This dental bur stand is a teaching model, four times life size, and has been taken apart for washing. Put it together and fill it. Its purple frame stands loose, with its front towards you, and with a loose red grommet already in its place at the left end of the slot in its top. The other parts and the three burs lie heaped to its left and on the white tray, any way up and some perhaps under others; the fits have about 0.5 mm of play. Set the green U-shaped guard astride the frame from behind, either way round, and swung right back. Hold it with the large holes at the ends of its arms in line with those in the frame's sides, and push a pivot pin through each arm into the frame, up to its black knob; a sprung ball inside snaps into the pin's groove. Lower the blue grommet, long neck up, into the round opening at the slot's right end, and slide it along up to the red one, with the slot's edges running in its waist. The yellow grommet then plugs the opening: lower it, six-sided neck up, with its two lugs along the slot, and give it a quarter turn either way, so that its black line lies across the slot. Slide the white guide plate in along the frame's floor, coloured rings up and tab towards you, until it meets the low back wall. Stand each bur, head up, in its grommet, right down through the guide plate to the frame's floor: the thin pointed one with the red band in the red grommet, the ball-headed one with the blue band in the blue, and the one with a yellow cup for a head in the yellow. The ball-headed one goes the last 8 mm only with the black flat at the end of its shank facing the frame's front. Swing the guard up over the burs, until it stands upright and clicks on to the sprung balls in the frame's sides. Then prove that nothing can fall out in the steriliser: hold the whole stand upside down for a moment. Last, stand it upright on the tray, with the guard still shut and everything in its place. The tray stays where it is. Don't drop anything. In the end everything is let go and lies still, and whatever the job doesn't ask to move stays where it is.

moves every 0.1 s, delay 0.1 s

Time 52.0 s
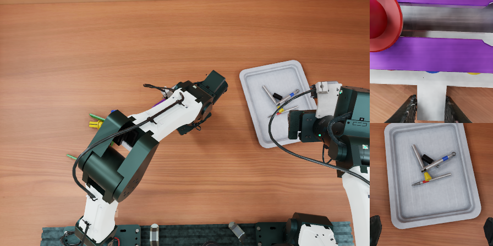C571 R570681316498582557600500505087 L495722328487597519581499558022

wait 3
L502502499
L502503499500500501490
L502504499
L502504499
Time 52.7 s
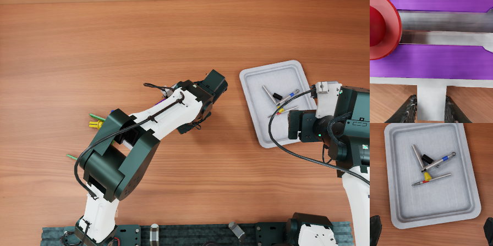C571 R570681316498582557600500505087 L495722329487597519581500558022

L500504499
L499504500
L498504501
L497504502
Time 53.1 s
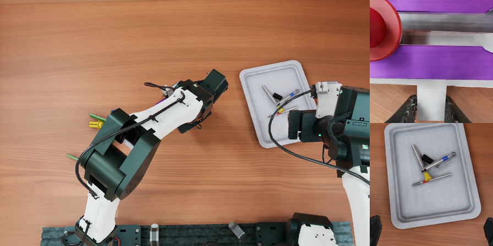C571 R570681316498582557600500505087 L495722329486597520581499558022

L495504503
L493504505
L492504506
L492504506
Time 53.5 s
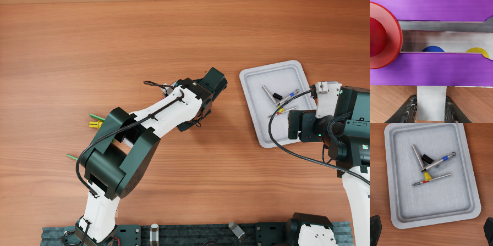C571 R570681316498582557600500505087 L494722331486597520581499558022

L492504506
L491504505
L492504504
L492504502
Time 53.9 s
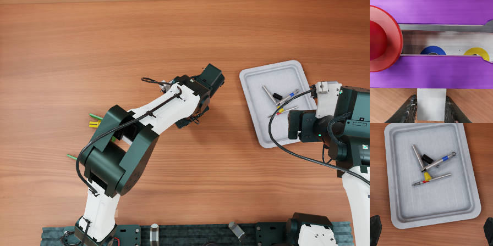C571 R570681316498582557600500505087 L493722333487597521581499558021

L493504501
L494504500
L495504500
L495504499
